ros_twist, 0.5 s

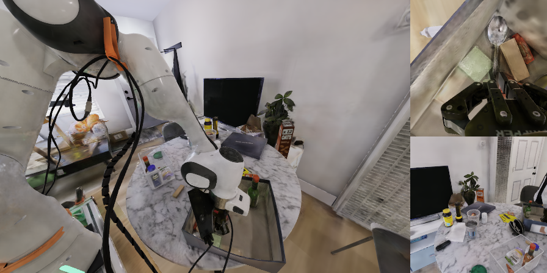R 348 -268 27, -16 10 -98, 50 86 1, 15. Camera 156 -430 567, 66 59 -47, 63 -77 -8

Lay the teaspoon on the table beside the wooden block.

twist: {linear: {x: 0.000, y: 0.000, z: -0.002}, angular: {x: 0.00, y: 0.00, z: 0.01}}
gripper: {position: 0.015}
